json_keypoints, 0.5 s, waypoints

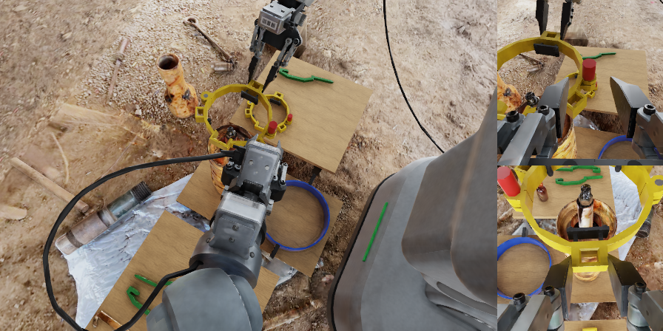R 414 -84 454, 6 67 -74, 100 1 9, 30. L 331 37 493, 21 -87 -45, -98 -20 -6, 36. Camera 255 238 917, 18 -32 -93, -87 -49 0
{"right": {"points": [407.1, -164.5, 543.0, 389.3, -84.7, 451.7, 439.0, -84.3, 456.1]}, "left": {"points": [305.3, 141.4, 546.8, 303.0, 31.4, 491.1, 358.2, 43.0, 494.6]}}

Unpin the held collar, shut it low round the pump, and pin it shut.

{"right": {"points": [407.5, -164.0, 539.6, 404.4, -83.8, 449.8, 424.3, -83.6, 451.5]}, "left": {"points": [314.8, 98.5, 518.6, 313.4, -11.2, 462.6, 367.8, 0.4, 466.1]}}
